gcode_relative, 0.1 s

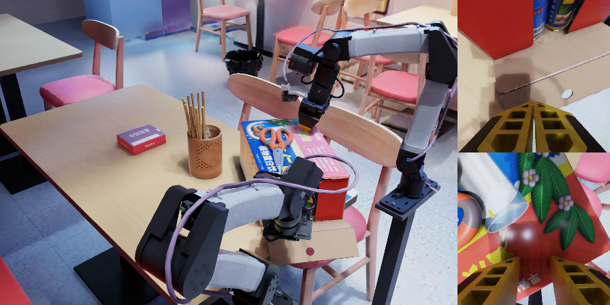R 279 -193 151, 21 9 -97, 40 -91 0, 30. L 76 113 69, 34 -50 -80, -81 -59 2, 0. Camera -406 728 729, 64 -58 -51, -67 -74 0

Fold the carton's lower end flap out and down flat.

T1 G91 G1 X0.1 Y-0.5 Z0.0 A0.0 B0.0 C0.0 S29.6
T2 G91 G1 X2.6 Y-8.4 Z-9.2 A-0.7 B-1.1 C-0.2 S0.0
